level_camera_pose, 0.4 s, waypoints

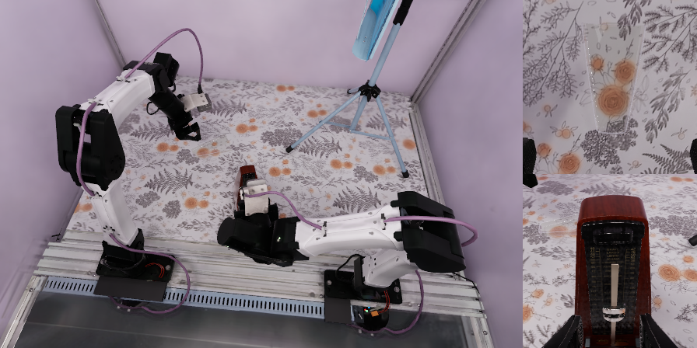R -10 679 349, -17 41 90, 98 -2 19, 29. L -196 700 601, 34 93 15, 41 0 -91, 89. Camera 840, 2 85 53, 100 -2 0
R497670337483541590598498519029 L451675400534593515541500409089

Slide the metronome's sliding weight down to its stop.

R497674340482542589598499520029 L451675400534593515541500409090
